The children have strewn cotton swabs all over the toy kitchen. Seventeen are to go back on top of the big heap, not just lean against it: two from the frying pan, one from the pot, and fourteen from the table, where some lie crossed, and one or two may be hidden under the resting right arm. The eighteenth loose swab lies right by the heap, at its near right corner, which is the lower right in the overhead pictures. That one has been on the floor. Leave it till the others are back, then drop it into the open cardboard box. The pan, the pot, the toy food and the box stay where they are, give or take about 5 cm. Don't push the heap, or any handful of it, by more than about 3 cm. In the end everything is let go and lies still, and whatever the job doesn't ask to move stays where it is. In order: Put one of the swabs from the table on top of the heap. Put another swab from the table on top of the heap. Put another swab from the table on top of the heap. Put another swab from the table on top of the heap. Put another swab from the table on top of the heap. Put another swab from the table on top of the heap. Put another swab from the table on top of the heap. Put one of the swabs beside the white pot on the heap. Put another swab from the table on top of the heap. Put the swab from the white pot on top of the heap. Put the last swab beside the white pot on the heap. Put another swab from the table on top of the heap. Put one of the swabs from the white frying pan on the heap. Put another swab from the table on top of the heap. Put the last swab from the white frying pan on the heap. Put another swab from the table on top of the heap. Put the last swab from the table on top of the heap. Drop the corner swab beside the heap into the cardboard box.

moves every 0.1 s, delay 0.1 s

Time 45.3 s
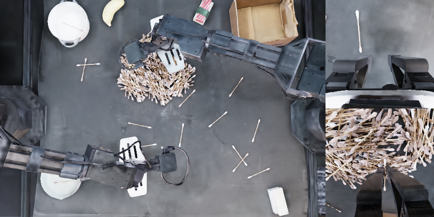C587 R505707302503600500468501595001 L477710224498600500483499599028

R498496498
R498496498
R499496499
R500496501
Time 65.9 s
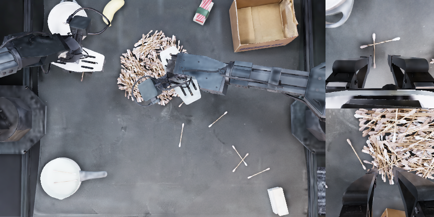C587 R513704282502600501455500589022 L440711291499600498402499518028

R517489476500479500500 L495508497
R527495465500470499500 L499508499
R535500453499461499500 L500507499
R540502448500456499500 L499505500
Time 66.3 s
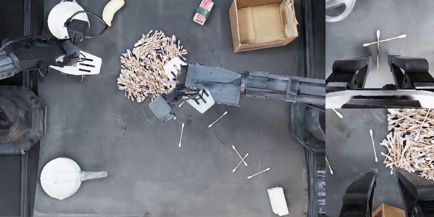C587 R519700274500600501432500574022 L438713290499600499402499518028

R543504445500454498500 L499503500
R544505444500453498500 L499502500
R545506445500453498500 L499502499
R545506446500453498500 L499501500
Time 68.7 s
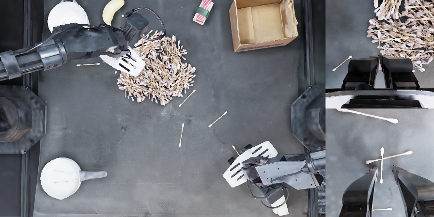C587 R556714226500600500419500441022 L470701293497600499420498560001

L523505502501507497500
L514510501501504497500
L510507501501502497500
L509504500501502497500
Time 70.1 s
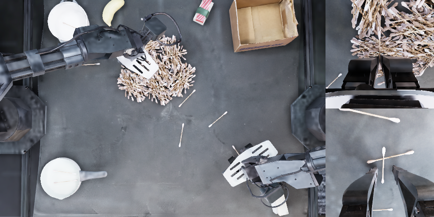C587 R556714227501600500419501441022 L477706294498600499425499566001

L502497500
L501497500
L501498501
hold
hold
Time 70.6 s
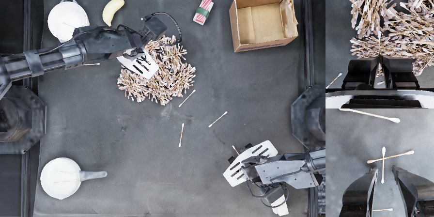C587 R556714227501600500419501441022 L478706294499600499425500567001

hold
R499501500 L500499501500500500523
L500498500500500500523
L500496501500500500516
L501494501
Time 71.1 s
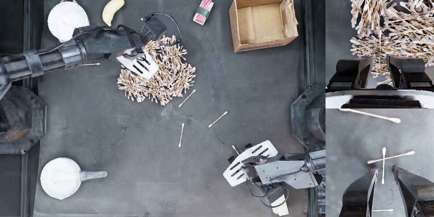C587 R556714227501600501419501441022 L477706293499600499425499567022

L495484506500504500500
L489474510500508500500
R500501499500500501477 L474473521500519499500
R500500499500500501477 L462476532500527499500
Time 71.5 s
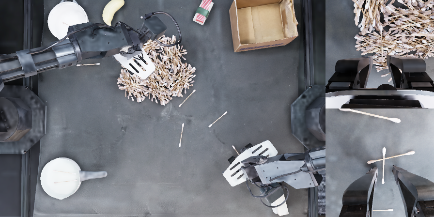C587 R556714227501600501419501441016 L475700294499600499433500574023

R501501500501500500490 L447488541500535500500
L437498544500540502500
R501500500 L433504545500542502500
L432505546500542502500
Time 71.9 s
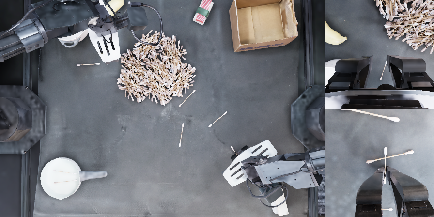C587 R556714227500600501419501441001 L458694308500600500476500597023

R501493500 L437506542499539501500
R501486500 L442507537499536501500
R496470502499502501500 L456510526499526501500
R489456504499505502500 L468512517498517501500
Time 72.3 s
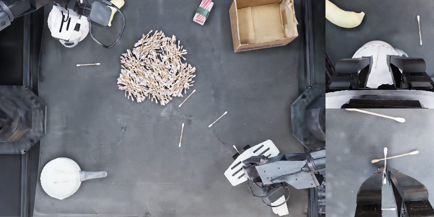C587 R557713228503600502419504441001 L438694323501600501527499596023

R476457517499515503500 L482510507498508501500
R466465530499524503500 L490509501498503501500
R453478547499535503500 L494508498
R445487556499541503500 L496508496
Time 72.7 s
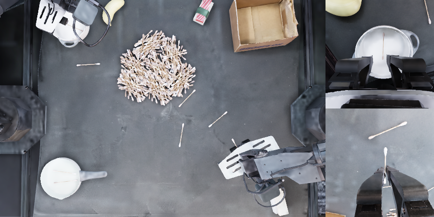C587 R551702234503600502409504458001 L432695327501600501539499592023

R441493562499545503500 L496507496498499502500
R440494564499545502500 L496507496497499502500
R439494565500545502500 L497506497
R438494565500546503500 L497504498
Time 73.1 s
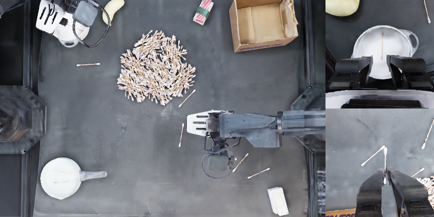C587 R532701255504600501401503512001 L432696327500600500539500592023

R438493566500546503500 L498503499
R438492567500545503500 L499502500
R443491563501542503500
R447490558501539504500
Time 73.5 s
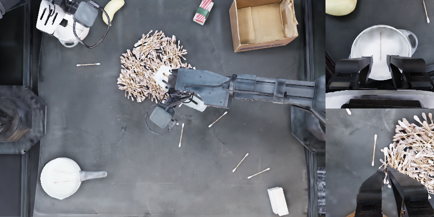C587 R512702277505600500423503564000 L431697326499600499539501592023

R459490544501528504500
R468490534501520504500
R480497520501511504500
R487503511501505504500
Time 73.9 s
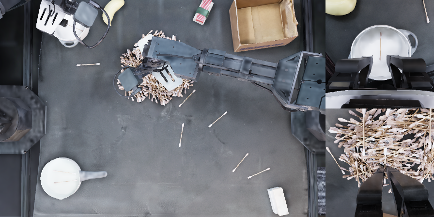C587 R500704291505600500449503586000 L431697326499600499539502592023

R491504506501502504500
R491500505501501504500
R493496503501501504500
R494494504501501504500
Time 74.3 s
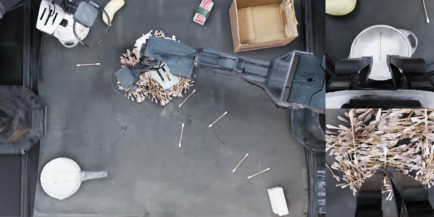C587 R499707292505600500451502587001 L431697326499600499539502592023

R495494503500501503500
R496494503
R496494503
R496494503
R496494503
R496493502
R496493503
R496492503501500503522 L499500497
R496493502500501503522 L497500495
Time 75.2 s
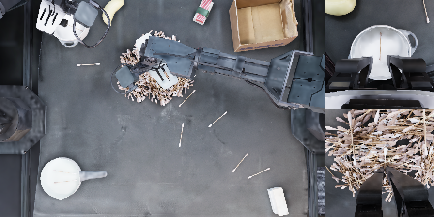C587 R498707292504600500451502587003 L431697326499600499539502592023

R496491502500500503516 L496501493
R497490503 L494503492
R504481498 L496512494
R509472492501499502500 L498520495
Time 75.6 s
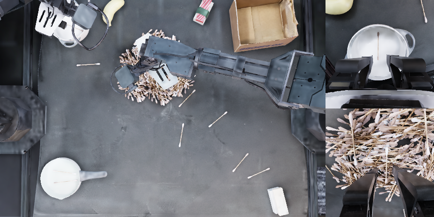C587 R499707292504600500451502587022 L430698325499600499538501592023

R523469478501497503500 L499529497
R533469466501495504500 L498536497
R543476451501493505500 L498531497
R549483442501492505500 L498525496
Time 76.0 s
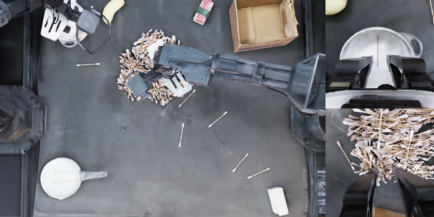C587 R509703284505600500448503585022 L430707325500600499538501592023

R554489440501492505500 L498518497
R556493440501491505500 L497515496
R548503449501492505500 L498510496
R541514457501494504500 L497507496
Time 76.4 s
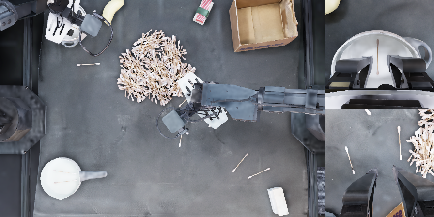C587 R529702264502600501440501580022 L431712325500600499538501592023

R527521472500496503500 L497505496
R516523482500497502500 L497504496
R506519492 L498503496
R501517496 L497502496
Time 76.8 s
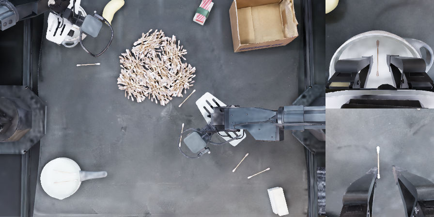C587 R538709255500600501436499577022 L430713325500600499538501592023

R500512498 L497502496
R499507499 L498502497
R499503498 L498502497500500500477
R499501499 L498502498500500500477
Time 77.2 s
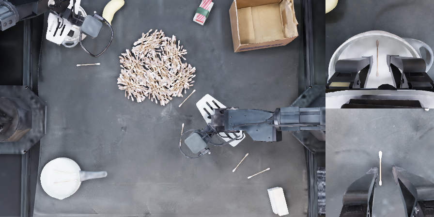C587 R539713254499600501436499576022 L430713325500600500538500592017

L498502497499500500490
L499501498
hold
L499501498
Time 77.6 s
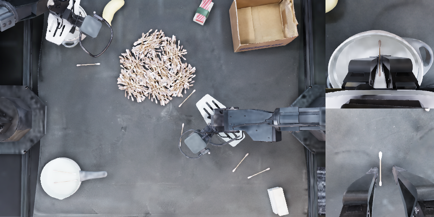C587 R539713254499600501435499576022 L430713325500600500538500592001

L499494498
L500486499
L500469500
L502453503
L507450506503500499500
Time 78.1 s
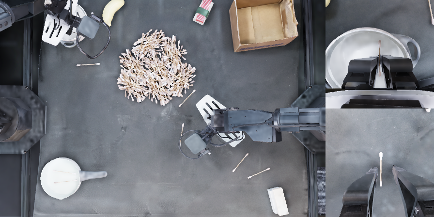C587 R539713254499600501435499576022 L429709322498600496538504592001

L510456506503500498500
L524471503503499498500
L538481499503499498500
L560488493503498498500
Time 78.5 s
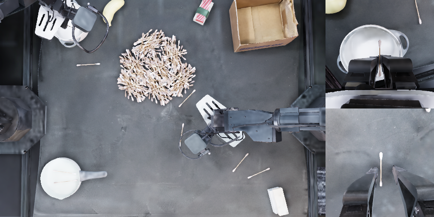C587 R539713254499600501435499576022 L431697322498600497536504593001

L574492489502497498500
L585493487502497498500
L590493485502497498500
L588493485502497498500
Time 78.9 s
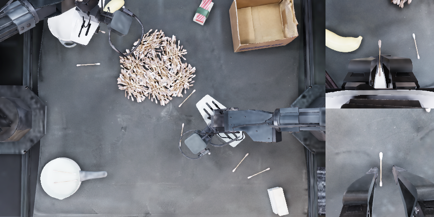C587 R539713254499600501435499576022 L454697318497600497530504595001

L586492485502497498500
L572493487502498497500
L559495490502498497500
L540504495503499496500
